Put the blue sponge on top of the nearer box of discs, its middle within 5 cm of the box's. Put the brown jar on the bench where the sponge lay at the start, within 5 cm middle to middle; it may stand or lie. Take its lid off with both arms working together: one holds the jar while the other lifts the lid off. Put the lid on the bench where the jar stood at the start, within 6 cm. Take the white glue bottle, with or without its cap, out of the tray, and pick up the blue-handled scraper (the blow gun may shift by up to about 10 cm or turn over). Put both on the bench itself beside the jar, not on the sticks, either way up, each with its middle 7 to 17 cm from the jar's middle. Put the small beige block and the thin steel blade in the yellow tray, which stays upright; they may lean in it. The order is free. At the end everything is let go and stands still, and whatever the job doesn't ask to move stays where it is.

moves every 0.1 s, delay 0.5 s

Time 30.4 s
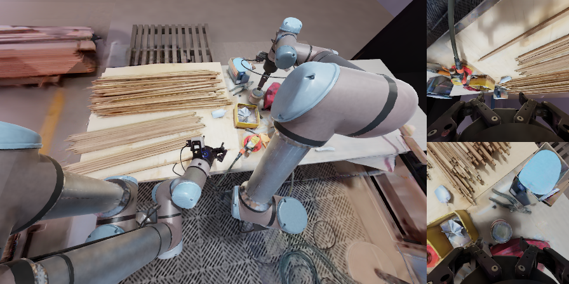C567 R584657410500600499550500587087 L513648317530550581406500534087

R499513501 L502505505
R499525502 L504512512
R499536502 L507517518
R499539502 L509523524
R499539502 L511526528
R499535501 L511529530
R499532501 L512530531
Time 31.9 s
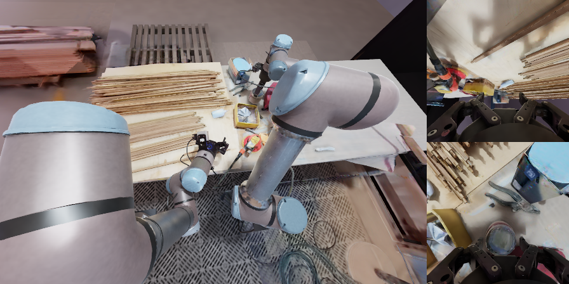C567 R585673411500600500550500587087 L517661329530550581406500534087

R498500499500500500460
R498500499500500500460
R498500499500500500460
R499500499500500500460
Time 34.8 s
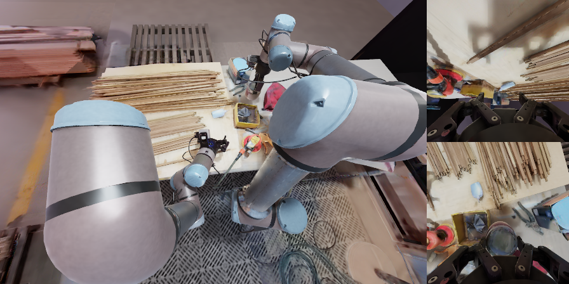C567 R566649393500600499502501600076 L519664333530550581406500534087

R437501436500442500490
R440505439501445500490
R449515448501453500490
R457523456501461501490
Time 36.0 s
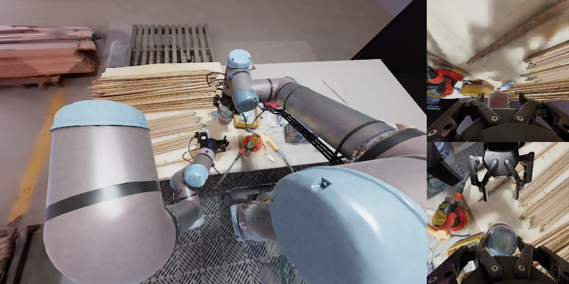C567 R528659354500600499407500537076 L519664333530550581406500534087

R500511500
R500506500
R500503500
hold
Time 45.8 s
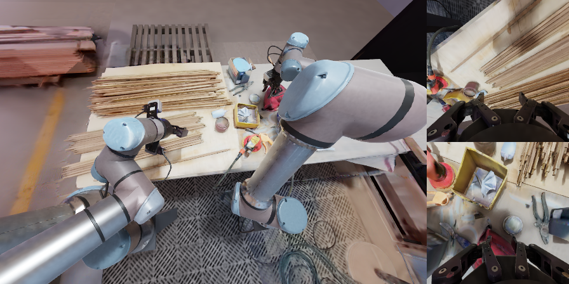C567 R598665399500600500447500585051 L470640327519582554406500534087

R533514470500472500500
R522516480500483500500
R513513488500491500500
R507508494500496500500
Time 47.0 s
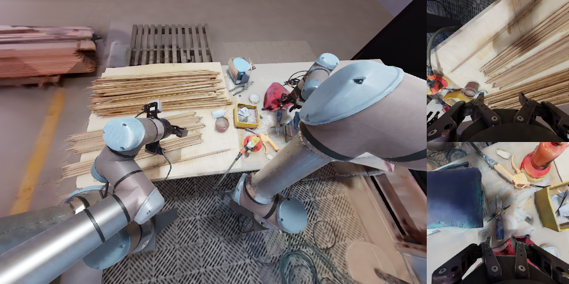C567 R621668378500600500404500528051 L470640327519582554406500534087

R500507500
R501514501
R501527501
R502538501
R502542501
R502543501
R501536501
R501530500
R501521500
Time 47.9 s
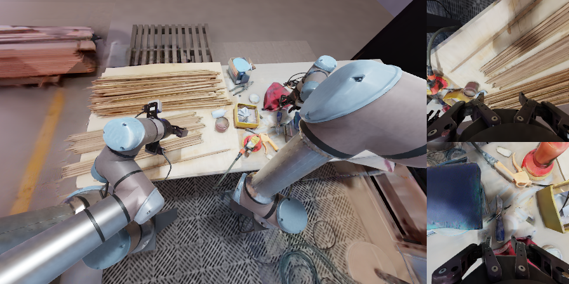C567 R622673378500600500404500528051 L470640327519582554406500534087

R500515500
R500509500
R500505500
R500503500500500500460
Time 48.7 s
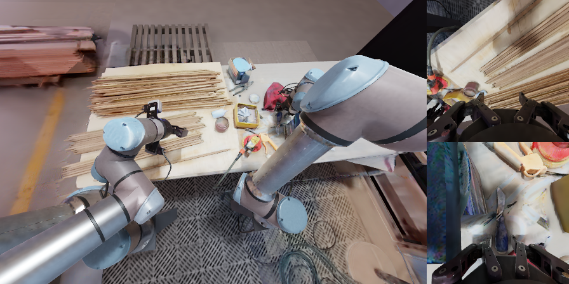C567 R622686378500600500404500528051 L470640327519582554406500534087

R500500500500500500468
R500500500500500500468
R500495500500500500468
R500490500
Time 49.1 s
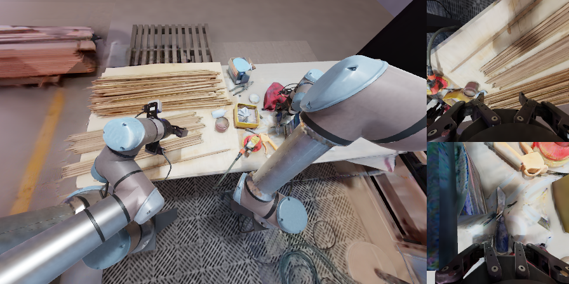C567 R622687378500600500404500528032 L470640327519582554406500534087

R498469499
R496448498
R493431497
R489421495501502500490
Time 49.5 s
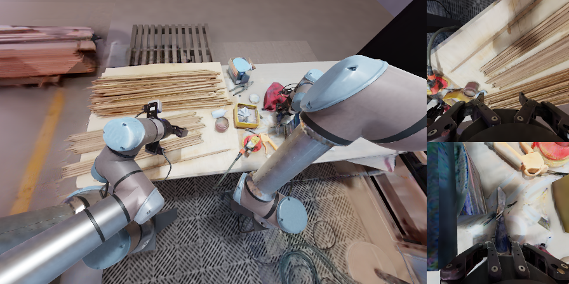C567 R622687378500600500404500528031 L470640327519582554406500534087

R479424489501507500490
R469430484501512500490
R452445474501520500490
R439459467500527500490
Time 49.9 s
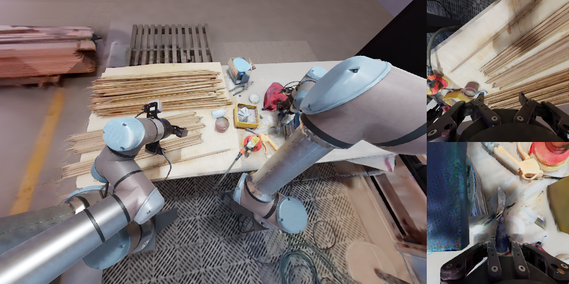C567 R622679377500600499404500528031 L470640327519582554406500534087

R424474458500534500490
R415485452500539500490
R409492449500542500490
R406496446500544500490
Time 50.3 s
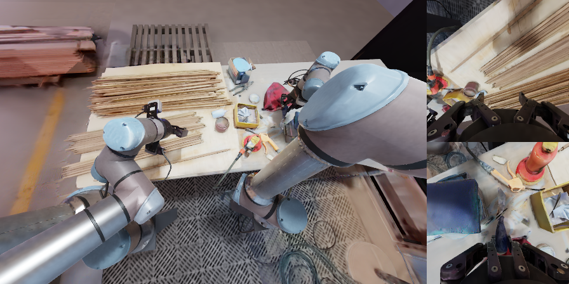C567 R618664375500600500406500533031 L470640327519582554406500534087

R404497446500545500490
R403498445501545500490
R403498445501546500490
R403499444501546500490
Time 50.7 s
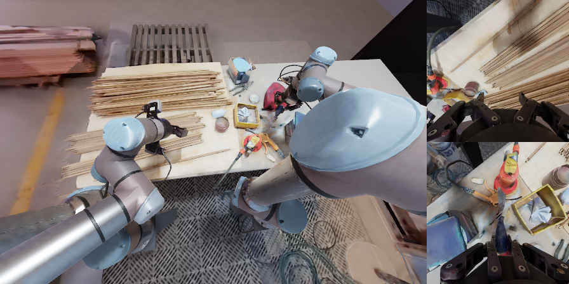C567 R602656366500600499417500556031 L470640327519582554406500534087

R407501446500544500490
R410504448500543500490
R420511454500537500490
R430518459500533500490
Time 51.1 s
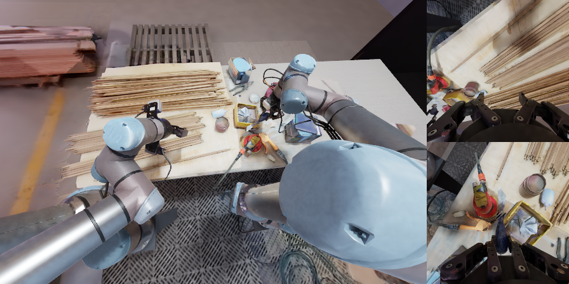C567 R576655351500600499448500585031 L470640327519582554406500534087

R445529468500525500490
R458538475501519500490
R471549483500512500490
R481557489500507500490
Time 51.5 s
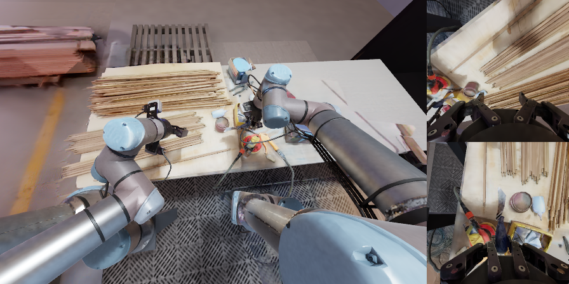C567 R554656338500600499482501598031 L470640327519582554406500534087

R489557493500504500490
R493556495
R496546497
R497538498
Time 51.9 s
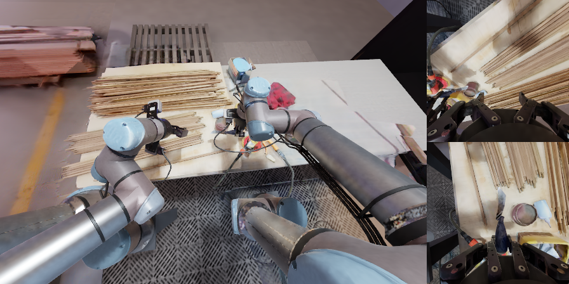C567 R541664331500600500502500600031 L470640327519582554406500534087

R498527499
R498519499
R499511499
R499506500
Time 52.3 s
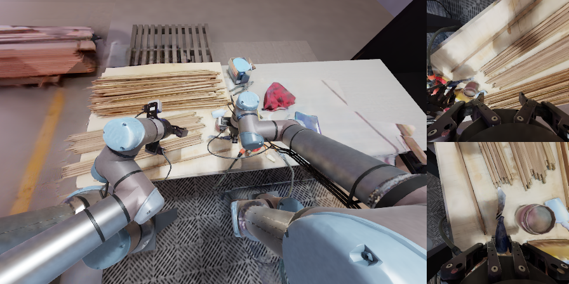C567 R539677329500600499505501600031 L470640327519582554406500534087

R499503500500500500514
R499501500500500500512
R499500500500500500512
R499499500500500500512
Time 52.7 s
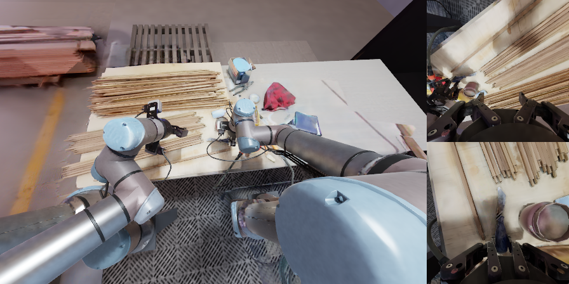C567 R538684329500600500506500600031 L470640327519582554406500534087

R500499500500500500512
hold
hold
hold
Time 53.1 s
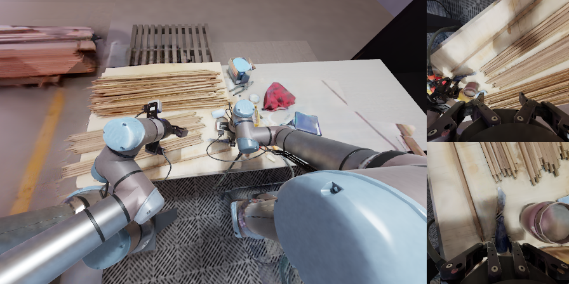C567 R538684329500600499506501600031 L470640327519582554406500534087

R501492500
R501485500
R503466499
R505450499
R510437497500501500500
R515430495500502500500
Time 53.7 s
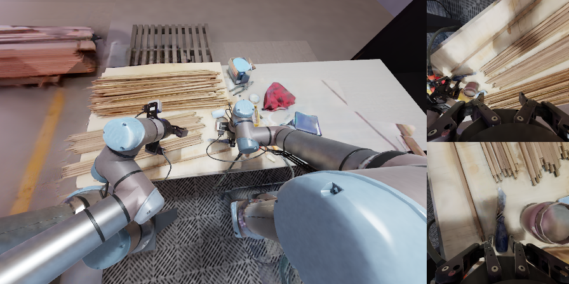C567 R538684329500600499506501600043 L470640327519582554406500534087

R527435490500506500500
R537442485501510500500
R553456478501516500500
R566469473500521500500
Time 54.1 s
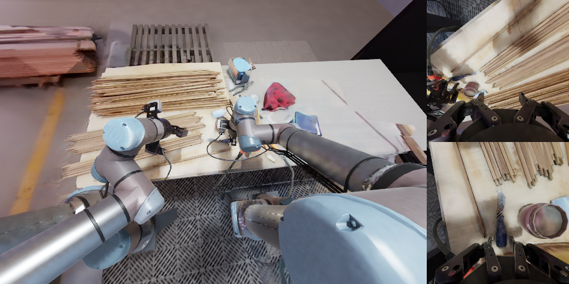C567 R539676329500600499506501600043 L470640327519582554406500534087

R578482467500526500500
R587491464500529500500
R592497462500531500500
R594499460500532500500
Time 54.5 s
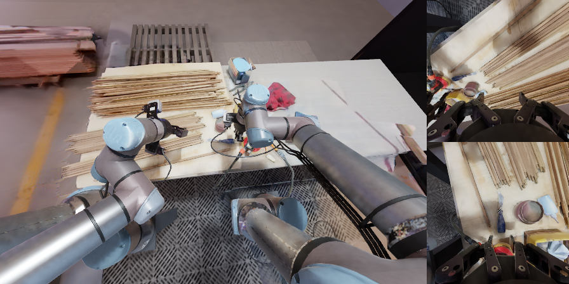C567 R546660326500600500511500599043 L470640327519582554406500534087

R592504461500531500500
R588507462500530500500
R573521468500525500500
R559533474500519500500
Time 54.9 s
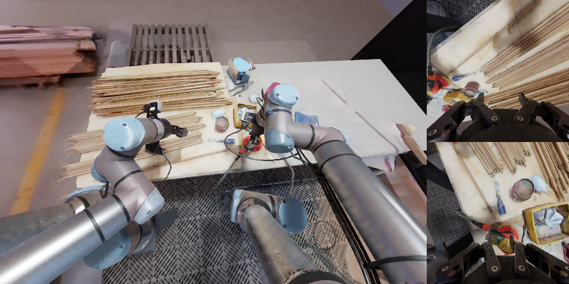C567 R562656320500600500530500596043 L470640327519582554406500534087

R540543482500513500500
R526548488500508500500
R515543492500504501500
R508536495
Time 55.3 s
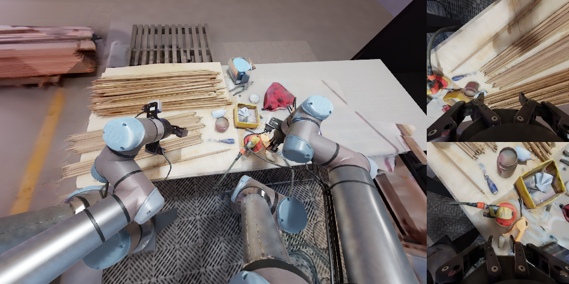C567 R585656311500600500553500585043 L470640327519582554406500534087

R504524497
R502515499
R501509499
R500505500
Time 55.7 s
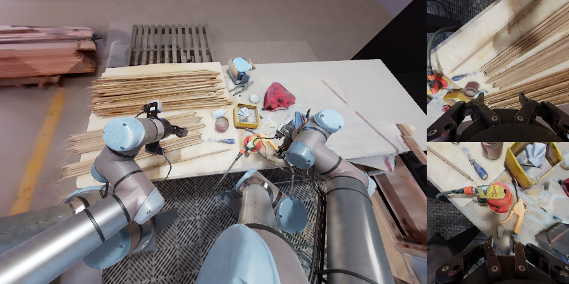C567 R597666306500600500564500577043 L470640327519582554406500534087

R500503500
hold
hold
hold
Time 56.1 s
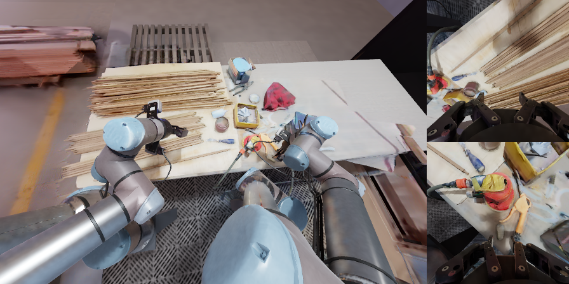C567 R598671306500600500564500576043 L470640327519582554406500534087

hold
hold
hold
R500506500
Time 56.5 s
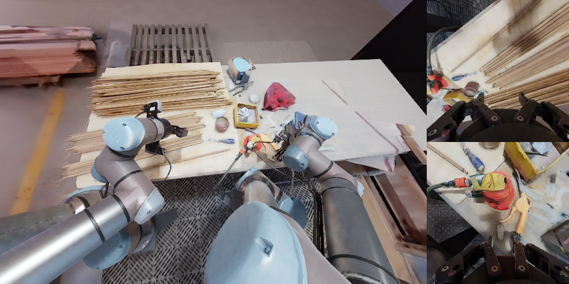C567 R598672306500600500564500576043 L470640327519582554406500534087

R500512500
R501524500
R502533500
R502536500
R502535500
R501529500
R500524500
R500517500
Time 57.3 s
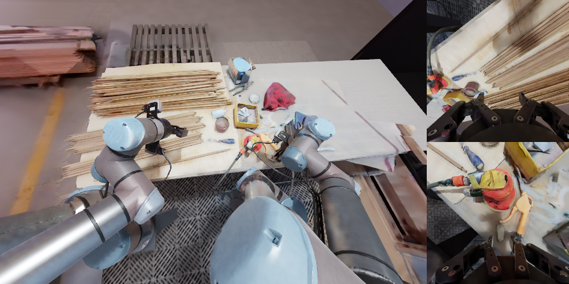C567 R598676306499600500564500576043 L470640327519582554406500534087

R500513500
R500508500
R500505500
R500502500500500500460
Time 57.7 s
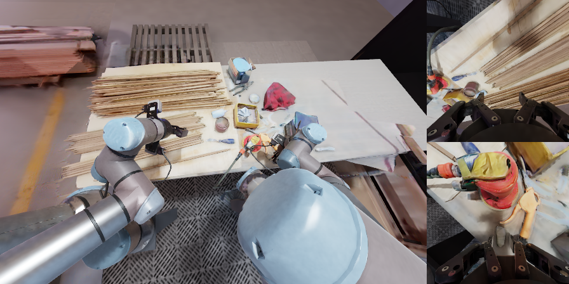C567 R598684306499600500564500576043 L470640327519582554406500534087

R499501500500500500460
R499500500500500500460
hold
R500500500500500499464
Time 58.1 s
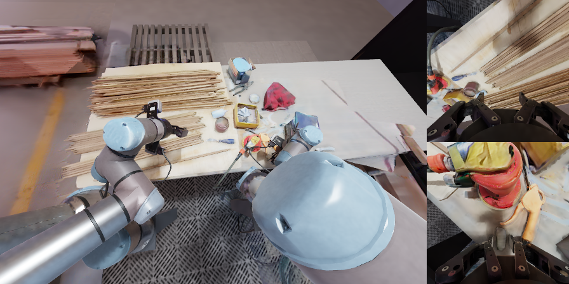C567 R598687306499600500564500576043 L470640327519582554406500534087

R500500500500500499478
R500500500500500500478
R500500500499500500478
hold
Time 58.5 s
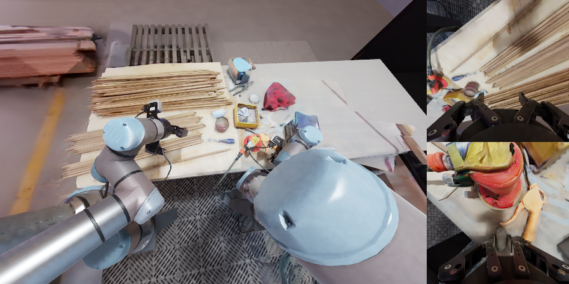C567 R598687306499600500564500576029 L470640327519582554406500534087

hold
hold
hold
hold
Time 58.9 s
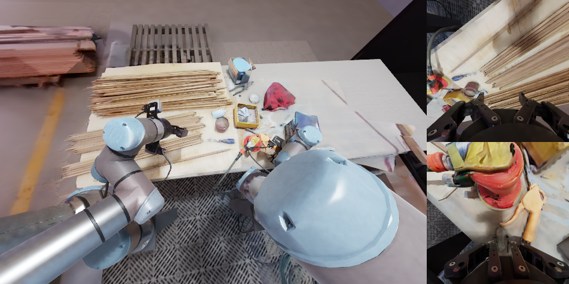C567 R598687306500600500564500576021 L470640327519582554406500534087

hold
hold
R500495500
R500490500
R499469502
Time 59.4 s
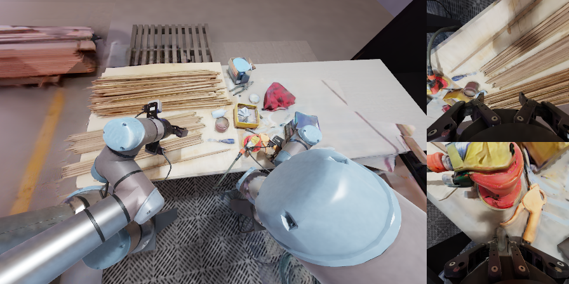C567 R598687306500600499564501576021 L470640327519582554406500534087

R499449505
R497433508501499499490
R495423511
R489426520501495500490
R484431529501492500490
R476446545500486500490
R468459558500481500490
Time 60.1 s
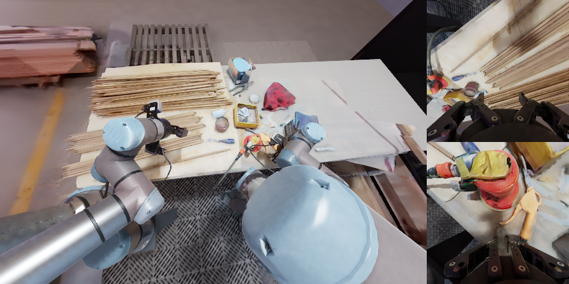C567 R598679306499600499564501576021 L470640327519582554406500534087

R461474573500476500490
R456485583500472500490
R452492590501470500490
R450497594501468500490
